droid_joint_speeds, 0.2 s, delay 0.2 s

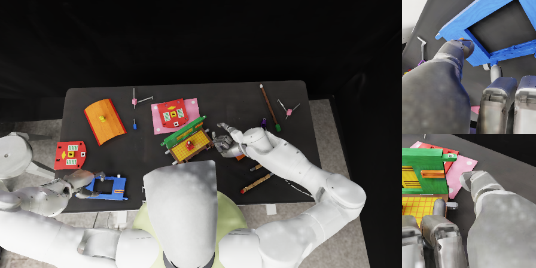R joints 62 -60 8 105 80 -40 -12, 453 -110 143, 73 67 -15, 55 -43 72, 34, tips -43 -71 201, -39 -111 199, -20 -74 103, 1 -77 96, 20 -84 87. L joints 147 -58 -124 108 -75 -37 18, 248 380 62, -12 -29 -95, 99 -6 -11, 36, tips -46 71 200, -45 117 201, -20 74 102, 0 76 96, 18 82 86. Camera 58 -20 1217, 33 -2 -94, -3 -100 1

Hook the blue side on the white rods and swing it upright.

[0.05, -0.05, -0.03, 0.00, -0.20, 0.04, -0.08, 0.62, 0.000, 0.000, 0.000, 0.000, 0.000, 0.000, 0.000, 0.000, 0.000, 0.000, 0.000, 0.000, 0.000, 0.000, 0.000, 0.00, -0.09, -0.19, -0.09, -0.13, -0.29, 0.04, 0.63, 0.000, 0.000, 0.000, 0.000, 0.000, 0.000, 0.000, 0.000, 0.000, 0.000, 0.000, 0.000, 0.000, 0.000, 0.000]
